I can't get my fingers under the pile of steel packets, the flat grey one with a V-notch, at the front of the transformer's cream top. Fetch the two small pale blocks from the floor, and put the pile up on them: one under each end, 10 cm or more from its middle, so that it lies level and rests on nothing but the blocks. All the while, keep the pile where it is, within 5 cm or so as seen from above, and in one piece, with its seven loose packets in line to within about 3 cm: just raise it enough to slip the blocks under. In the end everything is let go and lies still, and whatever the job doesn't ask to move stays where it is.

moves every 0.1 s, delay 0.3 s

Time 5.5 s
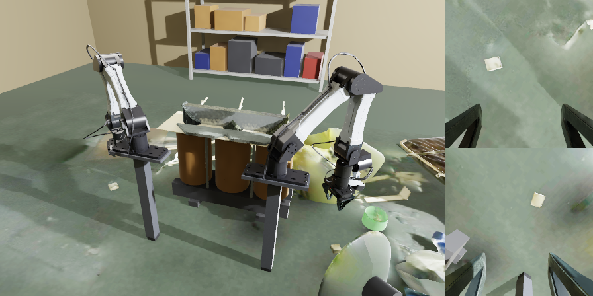C529 R610693478503600508534507406061 L379690570486589543594498535079

R519553486496515500500 L461560506501486501500
R517538489496512499500 L467548505501488501500
R514529491497510500500 L474540502500490501500
R511518493497507499500 L481527501500492500500
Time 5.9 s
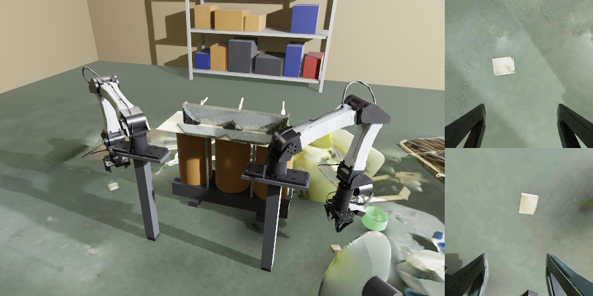C529 R613717473498600503519503402057 L367713572480589540588499547071

R510513493498506499500 L485518501500494501500
R508507494498504499500 L488511500500495501500
R508505494498503499500 L490509500500496501500
R507503495498502499500 L493507498500496500500
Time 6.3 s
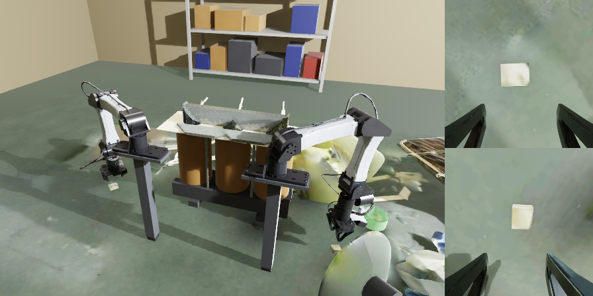C529 R616726472497600501511501401057 L361726574477589539584499554071

R506503495498502499500 L494505497500497500500
R506503495498502499500 L494504497
R506503495499502499500 L494504497
R504502496 L495504498
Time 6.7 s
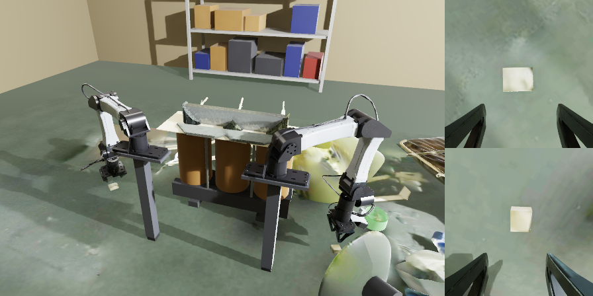C529 R616726472497600501510501401057 L360728574476589539583499555071

R502501497 L497503498
L498502498
L498501499
hold
